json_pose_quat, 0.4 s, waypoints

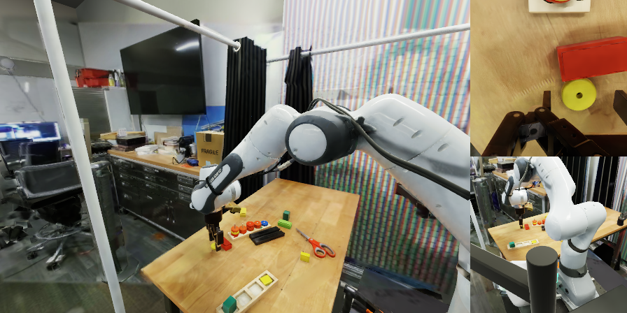R 689 41 18, -2 -1 -100, -96 29 1, 65. Camera 134 461 563, 69 -68 -23, -70 -71 -1
{"arm": {"position": [0.689, 0.041, 0.018], "rotation": [0.011, 0.597, -0.802, -0.001], "gripper": 0.065}}

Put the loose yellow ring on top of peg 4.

{"arm": {"position": [0.692, 0.043, 0.015], "rotation": [0.004, 0.597, -0.802, 0.000]}}
